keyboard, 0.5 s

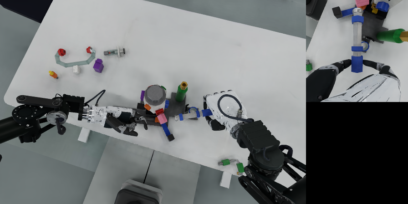R 147 623 142, -20 98 6, -17 -9 98, 20, tips -1 106 196, -2 159 204, -11 117 143, -31 122 144, -48 129 144. L -49 625 90, 80 -36 -48, 59 64 49, 38, tips 26 98 198, 28 165 207, 31 119 145, 50 121 142, 66 128 140. Camera 760, -2 96 27, 100 2 0

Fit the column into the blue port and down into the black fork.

R> a8 f34 w23 k4 e16 j7 x20 L> z6
